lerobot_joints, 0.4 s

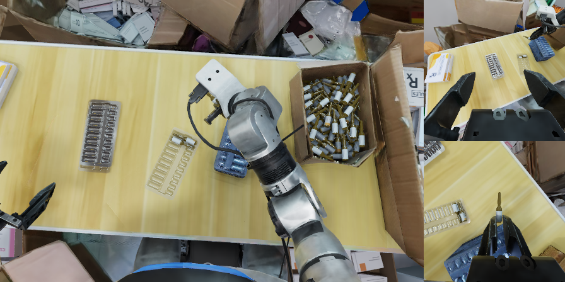R joints -50 0 21 15 -27 74 51, 343 -9 65, 33 35 -88, 75 -66 1, 9. L joints 35 44 73 -44 -42 64 -60, 166 281 207, 75 -32 -58, -37 -93 4, 81. Camera 113 -3 753, 22 1 -98, 4 -100 0
{"right_j1.pos": -49.6, "right_j2.pos": 0.1, "right_j3.pos": 21.5, "right_j4.pos": 14.6, "right_j5.pos": -27.1, "right_j6.pos": 74.3, "right_j7.pos": 51.2, "right_grip.pos": 11, "left_j1.pos": 35.0, "left_j2.pos": 44.4, "left_j3.pos": 73.2, "left_j4.pos": -43.9, "left_j5.pos": -42.3, "left_j6.pos": 63.8, "left_j7.pos": -60.1, "left_grip.pos": 99}

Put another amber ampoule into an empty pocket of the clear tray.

{"right_j1.pos": -44.4, "right_j2.pos": -0.6, "right_j3.pos": 43.7, "right_j4.pos": -2.9, "right_j5.pos": -28.9, "right_j6.pos": 84.6, "right_j7.pos": 59.9, "right_grip.pos": 4, "left_j1.pos": 35.0, "left_j2.pos": 44.4, "left_j3.pos": 73.2, "left_j4.pos": -43.9, "left_j5.pos": -42.3, "left_j6.pos": 63.8, "left_j7.pos": -60.1, "left_grip.pos": 100}
